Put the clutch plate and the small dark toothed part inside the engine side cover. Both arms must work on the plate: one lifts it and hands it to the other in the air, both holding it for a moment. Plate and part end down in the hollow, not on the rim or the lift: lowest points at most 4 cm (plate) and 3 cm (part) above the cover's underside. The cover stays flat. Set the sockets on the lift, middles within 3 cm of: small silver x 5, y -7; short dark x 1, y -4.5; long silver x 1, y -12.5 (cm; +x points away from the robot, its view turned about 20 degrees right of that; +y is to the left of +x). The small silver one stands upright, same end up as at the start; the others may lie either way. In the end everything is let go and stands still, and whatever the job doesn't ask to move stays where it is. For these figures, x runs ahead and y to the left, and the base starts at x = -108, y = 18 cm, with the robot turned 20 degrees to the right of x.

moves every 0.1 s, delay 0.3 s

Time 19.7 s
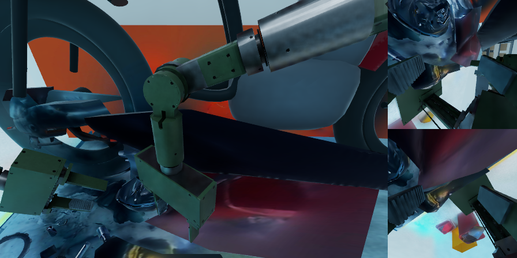C533 R488595306501600500577499436086e560486293 L440591320579557522559419499086e310552264 E500532

B499519501
B499519501
B500519501
B500520502
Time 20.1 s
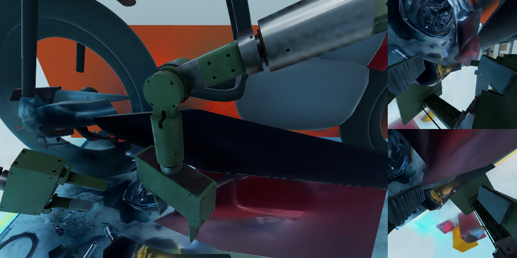C532 R494593308501600500577499437086e567483295 L447589321579557523559419499086e317550265 E500532

B500520502
B499520501
B499520501
B499520501
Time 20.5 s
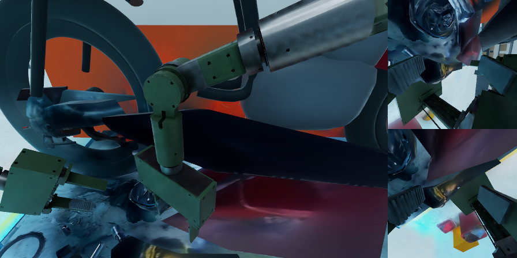C532 R488595306501600500576499435086e560485292 L441591320579557522559419499086e310551265 E500532

B499519501
B500519502
B500519502
B500519502
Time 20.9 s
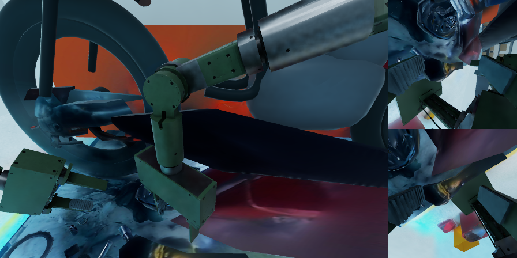C532 R490595306501600500577499436086e562485293 L443591320579557523559419499086e313552263 E500532

B499520501
B499520501
B499520501
B499520501
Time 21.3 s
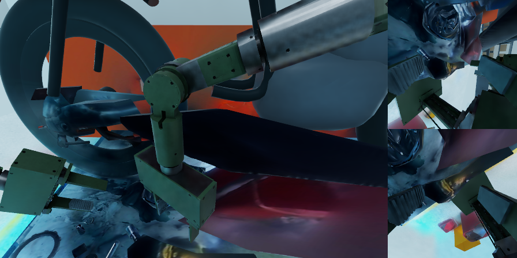C532 R491595305501600500577499436086e564486292 L444591319579557522559419499086e314552263 E500532

B500520501
B500519501
B500519502
B499519502
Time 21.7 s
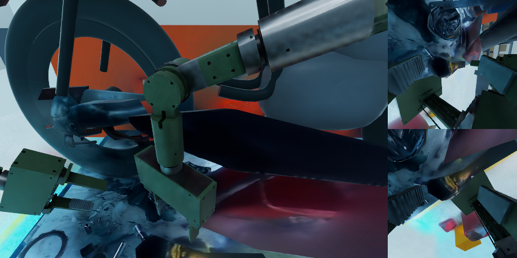C532 R491594308501600500577499436086e563484295 L444590322579557522559419499086e313551266 E500532

B499520501
B499520501
B500520501
B500520502
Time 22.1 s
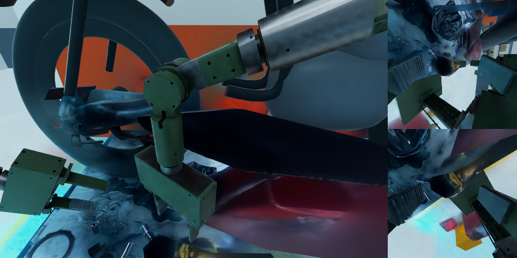C533 R491600303501600500577499436086e563490290 L444596317579557522559419499086e313556260 E500532

B500519502
B499519501
B499519501
B499520501
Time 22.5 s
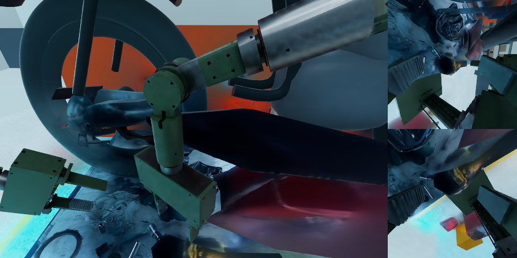C532 R491597306501600500578499437086e564488293 L444593319579557523559419500086e314554262 E500532

B499520501
B500520502
B500520502
B500519502
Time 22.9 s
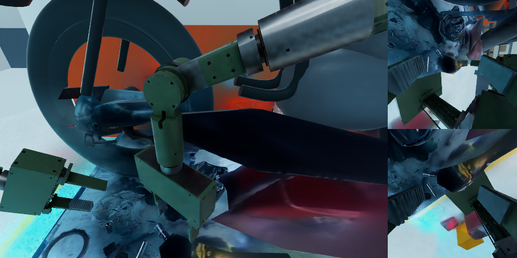C532 R489594307501600500577499436086e561484294 L441590321579557523559419499086e311550264 E500532

B500519501
B499519501
B499520501
B499520501
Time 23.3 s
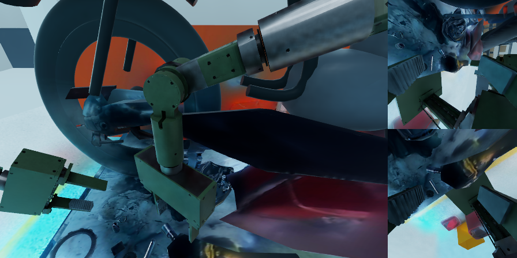C532 R487592307501600500577499436086e560483294 L440588321579557522559419499086e310549264 E500532

B499520501
B500520502
B500519501
B500519502
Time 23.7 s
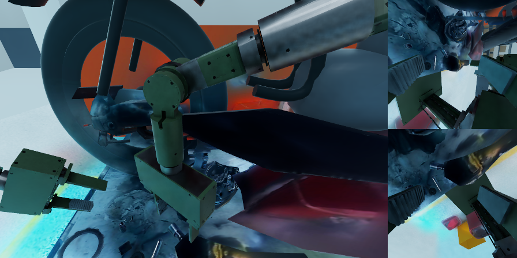C531 R492593303501600500576499435086e564483289 L444589317579557521559419498086e313550262 E500532

B500519501
B499520501
B499520501
B499520501
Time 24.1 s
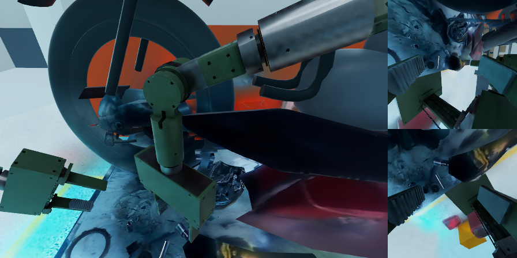C532 R490594307501600500578499437086e562484294 L442590320579557523559419500086e313550263 E500532

B499520502
B500519502
B500519502
B500519501
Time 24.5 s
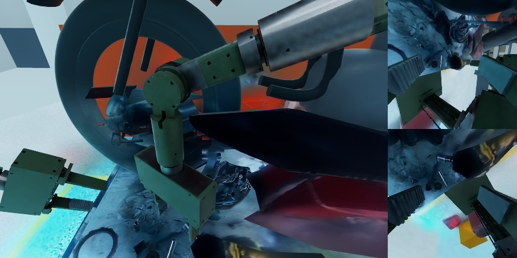C532 R492598310501600500577499436086e564488297 L445594324579557522559419499086e314554269 E500532

B499520501
B499520501
B499520501
B499520501
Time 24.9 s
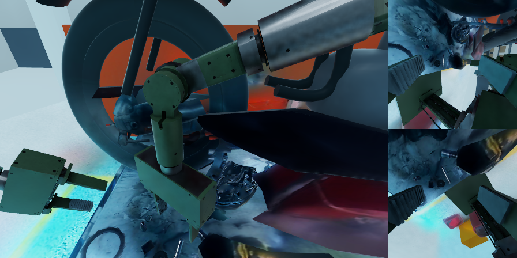C532 R486595311501600500576499435086e558485297 L439591325579557521559419498086e308551271 E500532

B500519501
B500519502
B500519502
B500520501
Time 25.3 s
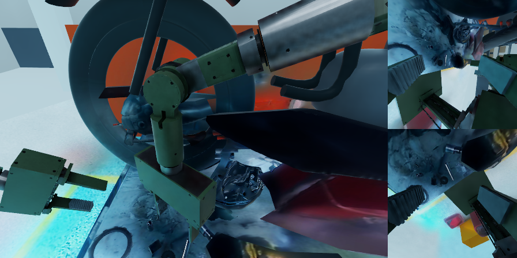C532 R493595308501600500577499436086e565486295 L445591322579557523559419499086e315552265 E500532

B499520501
B499520501
B499520501
B499519502
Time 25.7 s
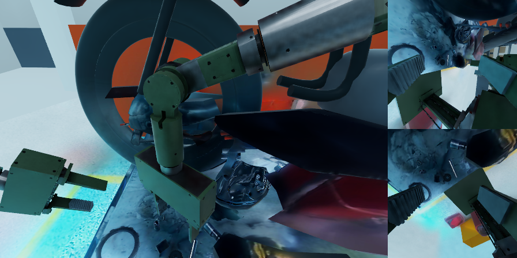C532 R492593309501600500577499436086e564484295 L445589323579557522559419499086e314550267 E500532

B500519502
B500519501
B500520501
B500520501
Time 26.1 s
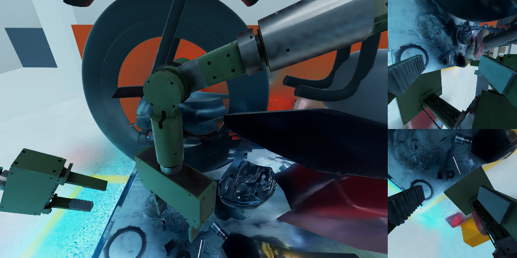C532 R491596311501600500577499436086e564486298 L444592325579557523559419499086e314552268 E500532

B499520501
B499520502
B499520502
B499519502
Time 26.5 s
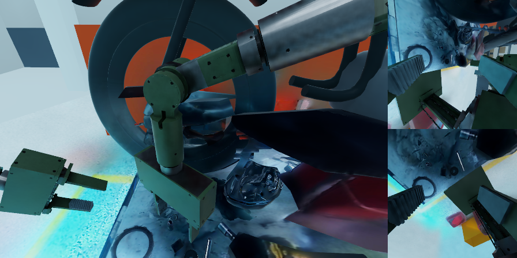C532 R488594305501600500576499436086e560484291 L441590319579557522559419499086e310551264 E500532

B500519501
B500519501
B500519501
B500520501
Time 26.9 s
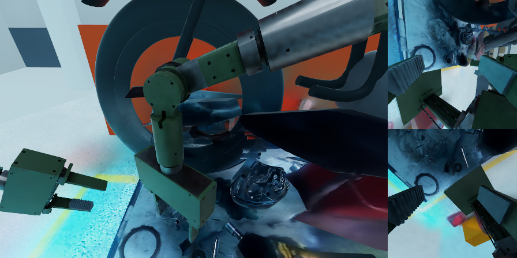C532 R493598310501600500577499436086e565488296 L445594323579557522559419499086e315555267 E500532

B499520501
B499520501
B499515501
B500510501
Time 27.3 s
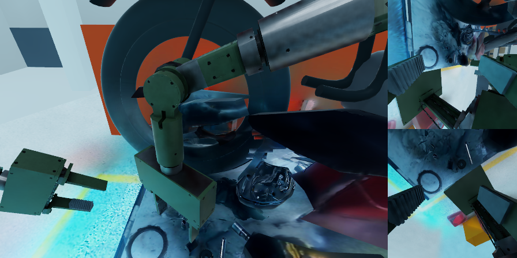C532 R491591310501600500577499437086e564481297 L444587324579557523559419500086e314547266 E500532

hold
hold
hold
hold
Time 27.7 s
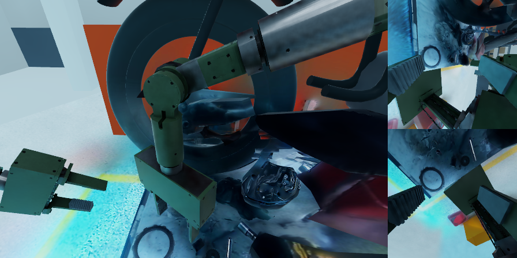C532 R493596306501600500577499436086e565486293 L445592320579557522559419499086e315552264 E500532

E500601
E500601
E500554
E500511
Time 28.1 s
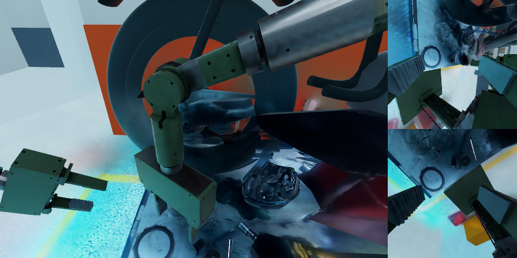C532 R493596306501600500577499436086e565486293 L445592320579557522559419499086e315552264 E500537

hold
hold
R500506502e499504505
R498519506e496515516
